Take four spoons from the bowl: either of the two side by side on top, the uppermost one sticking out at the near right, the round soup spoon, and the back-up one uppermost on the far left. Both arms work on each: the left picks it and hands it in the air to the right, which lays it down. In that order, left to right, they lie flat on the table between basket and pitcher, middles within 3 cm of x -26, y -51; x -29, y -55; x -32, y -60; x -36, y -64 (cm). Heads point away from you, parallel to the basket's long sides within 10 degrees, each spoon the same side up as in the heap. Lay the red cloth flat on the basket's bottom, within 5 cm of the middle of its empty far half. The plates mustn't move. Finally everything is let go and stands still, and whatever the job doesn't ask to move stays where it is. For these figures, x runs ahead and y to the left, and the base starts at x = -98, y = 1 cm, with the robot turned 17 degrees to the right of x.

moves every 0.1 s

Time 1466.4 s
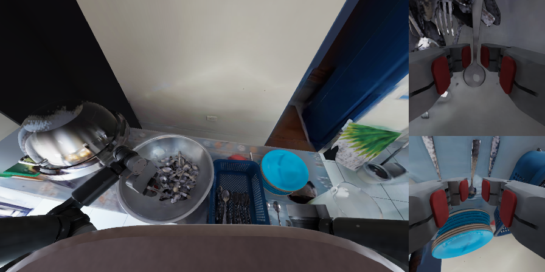C551 R605702272482588544402479503034e566613245 L424723319506600497460500408023e399617264 E500550

R500500500500500500505
hold
hold
hold
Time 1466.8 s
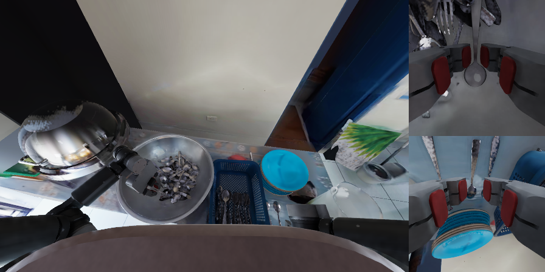C551 R605702272482588544402479503036e566613245 L424723319506600498460500408023e399617264 E500550

hold
hold
L500500500500500501505
hold
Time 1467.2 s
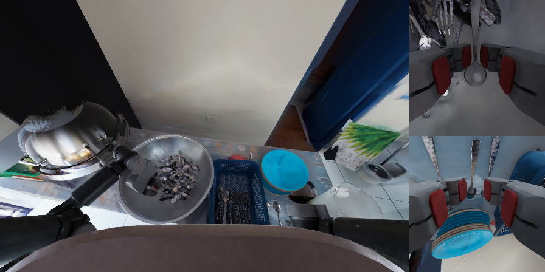C551 R605702272482588544402479503035e566613245 L424723319506600498460500408021e399617264 E500550

hold
hold
R500501500500500500506 L500500500500500500505
R500501500
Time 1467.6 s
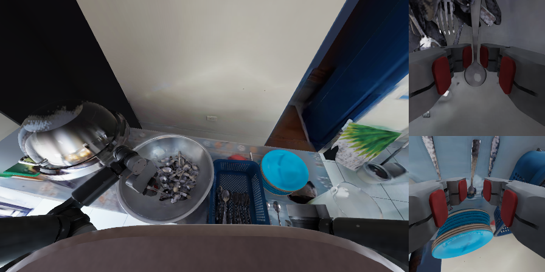C551 R605702272482588544402479503033e566613245 L424723319506600498460500408020e399617264 E500550

hold
hold
hold
hold
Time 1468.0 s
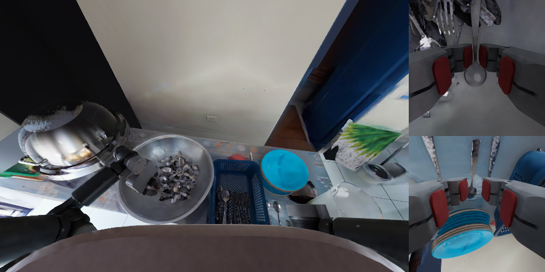C551 R605702272482588544402479503032e566613245 L424723319506600498460500408020e399617264 E500550

hold
R500500500500500500505 L500501500500500500505
hold
hold
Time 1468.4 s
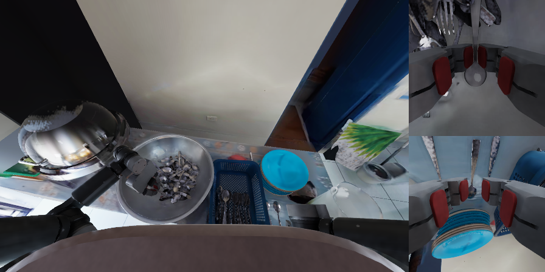C551 R605702272482588544402479503030e566613245 L424723319506600498460500408018e399617264 E500550

R501500500500500500507
hold
hold
R500500500500500500506
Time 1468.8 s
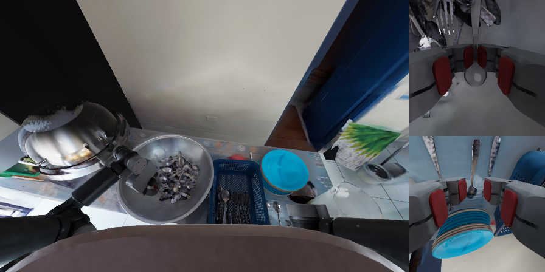C551 R605702272483588544402479503036e566613245 L424723319506600498460500408021e399617264 E500550

L500500500500500500505
hold
R500501500500500500505
hold
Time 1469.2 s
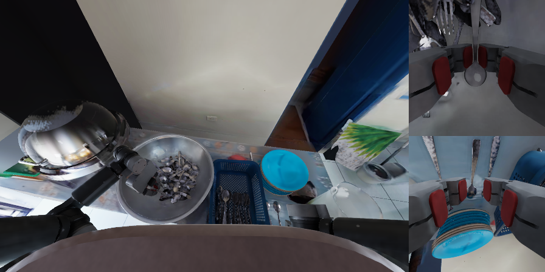C551 R605702272483588544402479503033e566613245 L424723319506600498460500408021e399617264 E500550

hold
hold
hold
hold
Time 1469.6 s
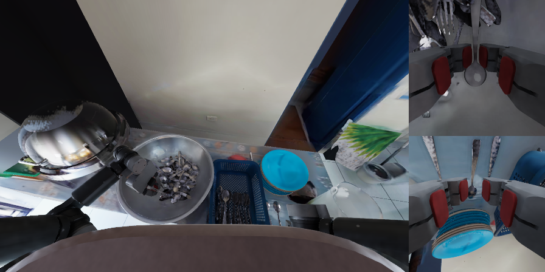C551 R605702272483588544402479503032e566613245 L424723319506600498460500408022e399617264 E500550

hold
R500500500500500500505
hold
L500500500500500500505
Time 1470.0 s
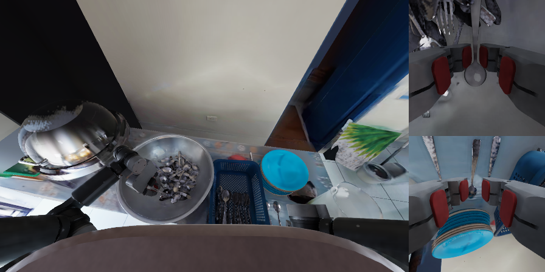C551 R605702272483588544402479503033e566613245 L424723319506600498460500408022e399617264 E500550

R500500500500500500506
hold
hold
hold
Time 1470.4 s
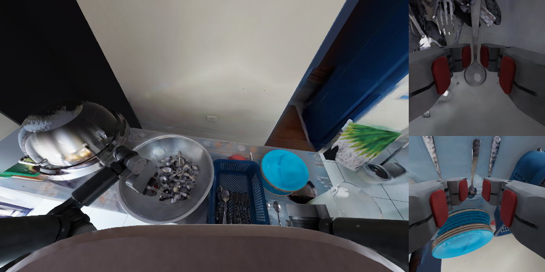C551 R605702272483588544402479503033e566613245 L424723319506600498460500408024e399617264 E500550

R500500500500500500505
hold
hold
R500501500500500500506
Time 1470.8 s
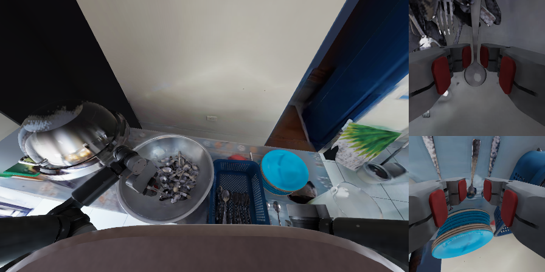C551 R605702272482588544402479503036e566613245 L424723319506600498460500408021e399617264 E500550

hold
hold
R500500500500500500506
hold
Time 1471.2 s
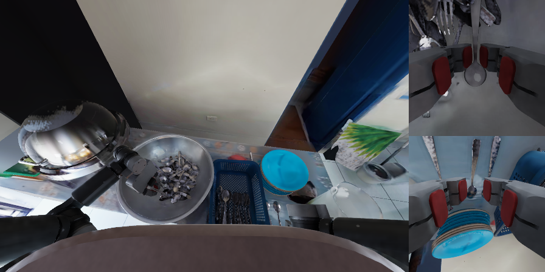C551 R605702272483588544402479503033e566613245 L424723319506600498460500408020e399617264 E500550

hold
hold
hold
hold
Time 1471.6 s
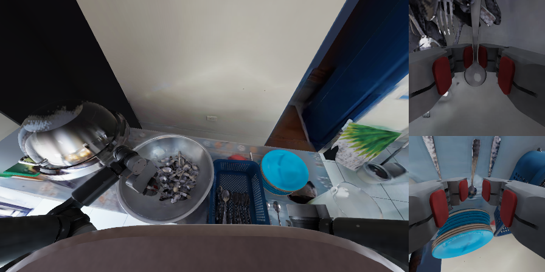C551 R605702272482588544402479503031e566613245 L424723319506600498460500408020e399617264 E500550

hold
R500500500500500500506
hold
hold
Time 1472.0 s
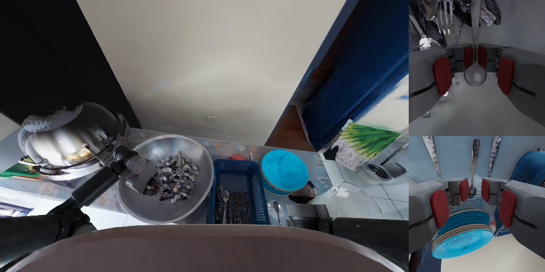C551 R605702272482588544402479503029e566613245 L424723319506600498460500408018e399617264 E500550

hold
hold
hold
hold
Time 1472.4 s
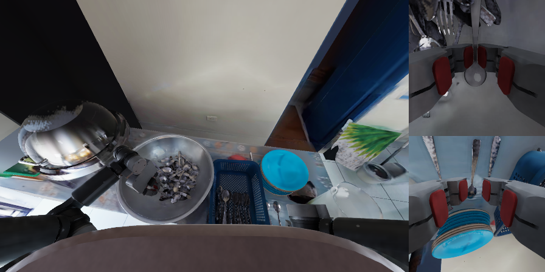C551 R605702272482588544402479503035e566613245 L424723319506600498460500408021e399617264 E500550

L500501500500500500505
L500500501
hold
R500501499500500500505
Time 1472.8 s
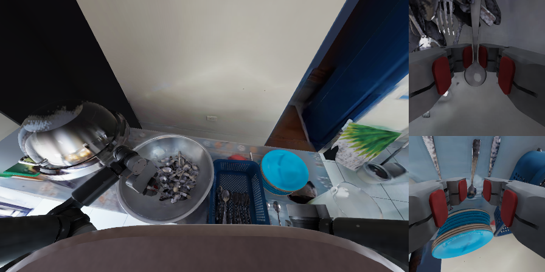C551 R605702272482588544402479503036e566613245 L424723319506600498460500408021e399617264 E500550

hold
hold
hold
L500501500500500500505
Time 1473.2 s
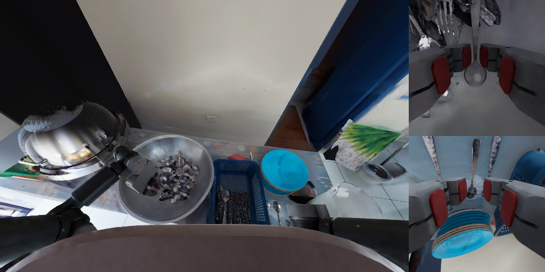C551 R605702272482588544402479503034e566613245 L424723319506600498460500408023e399617264 E500550

hold
hold
R500500500500500500505
hold
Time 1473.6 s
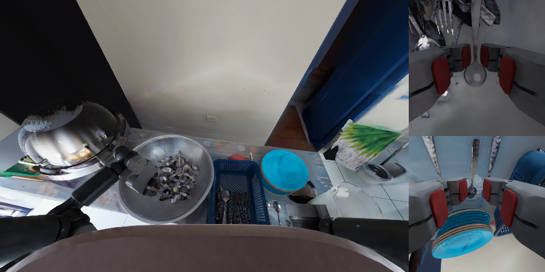C551 R605702272482588544402479503032e566613245 L424723319506600498460500408023e399617264 E500550

hold
R500500500500500500505
hold
hold
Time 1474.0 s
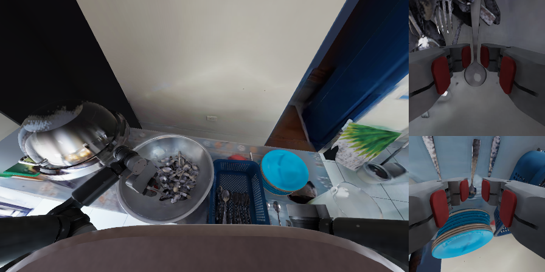C551 R605702272482588544402479503032e566613245 L424723319506600497460500408022e399617264 E500550

hold
hold
L501500500500500500505
hold
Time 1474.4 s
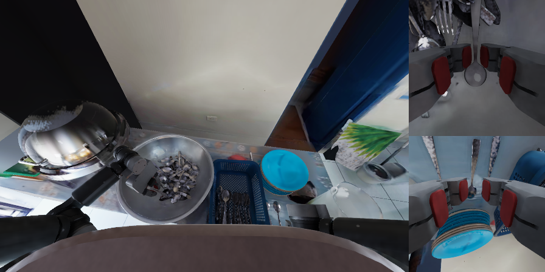C551 R605702272482588544402479503034e566613245 L424723319506600497460500408021e399617264 E500550

R500500500500500500505
hold
hold
R500501500500500500506
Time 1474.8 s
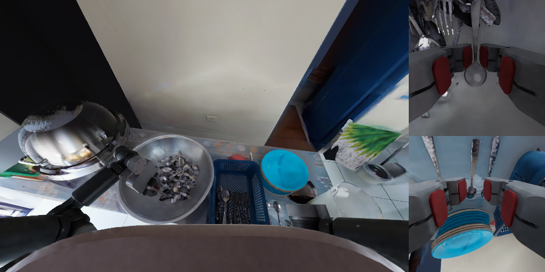C551 R605702272482588544402479503036e566613245 L424723319506600498460500408020e399617264 E500550

hold
L500500500500500500505
hold
hold
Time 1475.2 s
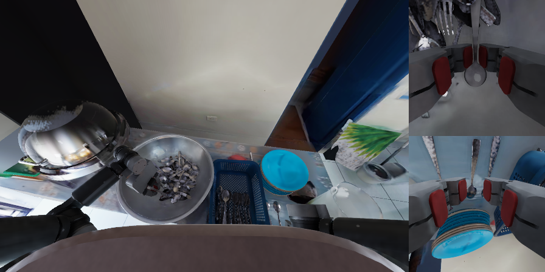C551 R605702272482588544402479503033e566613245 L424723319506600498460500408019e399617264 E500550

hold
L500500500500500500505
hold
hold
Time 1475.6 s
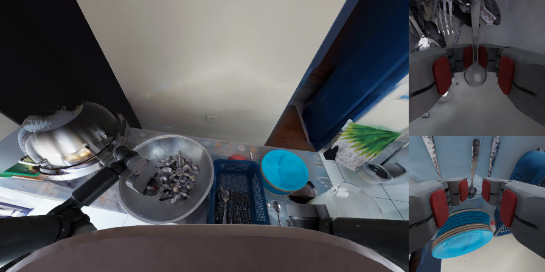C551 R605702272482588544402479503032e566613245 L424723319506600498460500408018e399617264 E500550

hold
R500500500500500500505
hold
hold
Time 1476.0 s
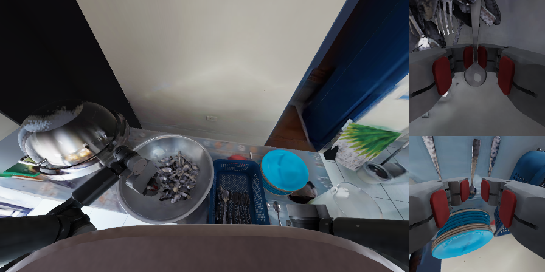C551 R605702272482588544402479503028e566613245 L424723319506600498460500408018e399617264 E500550

R500500500500500500507
hold
hold
R500501499500500500505
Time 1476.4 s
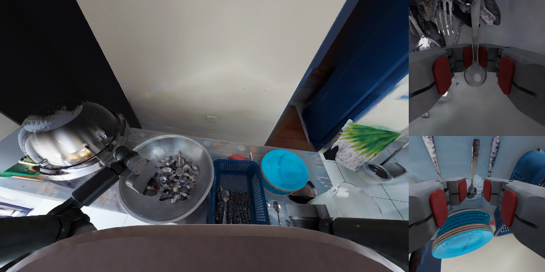C551 R605702272482588544402479503036e566613245 L424723319506600498460500408019e399617264 E500550

hold
hold
hold
hold
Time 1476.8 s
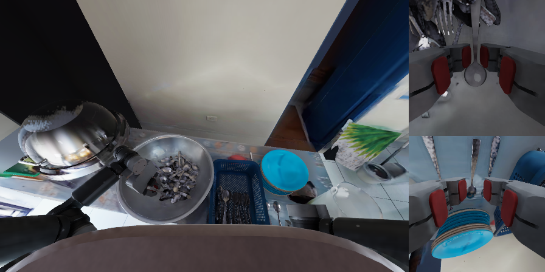C551 R605702272482588544402479503035e566613245 L424723319506600498460500408023e399617264 E500550

hold
hold
R500500500500500500506
L500501500500500500505
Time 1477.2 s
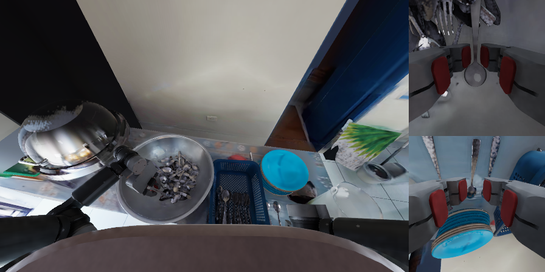C551 R605702272482588544402479503035e566613245 L424723319506600498460500408024e399617264 E500550

hold
hold
hold
hold
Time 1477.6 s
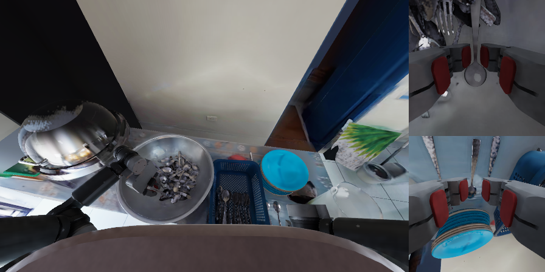C551 R605702272482588544402479503032e566613245 L424723319506600498460500408022e399617264 E500550

hold
hold
L500500500500500500505
hold
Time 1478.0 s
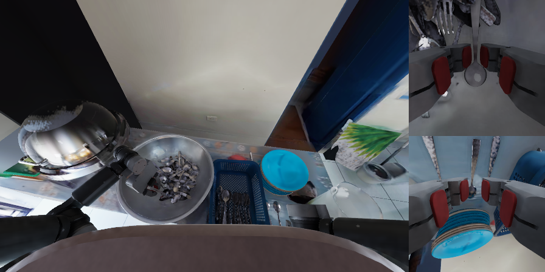C551 R605702272482588544402479503033e566613245 L424723319506600498460500408021e399617264 E500550

R500500500500500500507
hold
hold
R500500500500500500505
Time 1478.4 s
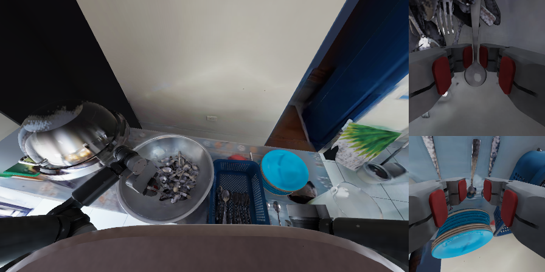C551 R605702272482588544402479503036e566613245 L424723319506600498460500408020e399617264 E500550

hold
L500500500500500500505
R500501500500500500506
hold
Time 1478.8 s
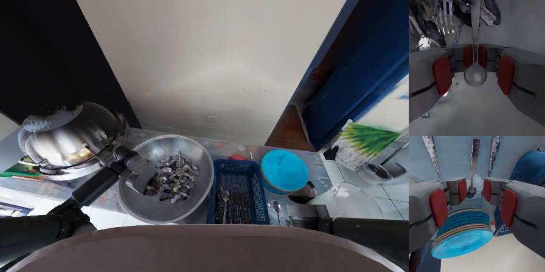C551 R605702272482588544402479503033e566613245 L424723319506600498460500408020e399617264 E500550

hold
R497495502500500502500
R495491505500500504500 L500499500
R495490507500500504495
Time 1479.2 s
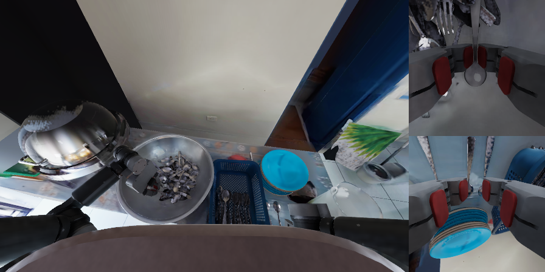C551 R603699273479588543403475503026e568614247 L424723319506600498460500408021e399617264 E500550

R495490507500500504500e513498525 L500499500500500500505
R495490506499500504507e515496529
R496488510500501504500 L500499500
R495489508500500504500 L500498500
